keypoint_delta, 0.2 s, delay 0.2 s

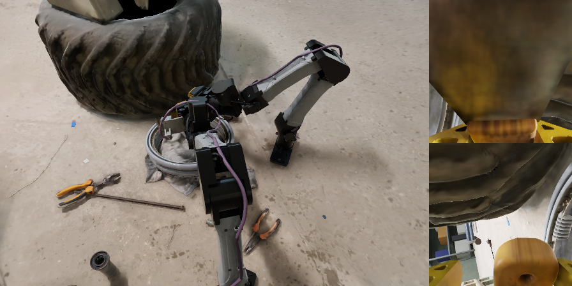R -72 616 721, -79 32 53, 26 95 -17, 57. L -111 627 682, -43 32 84, -18 -95 27, 32. Camera 799, 0 76 65, 100 0 0

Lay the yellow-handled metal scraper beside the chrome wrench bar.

R510496499502494504500503498 L493493489510530493499470511
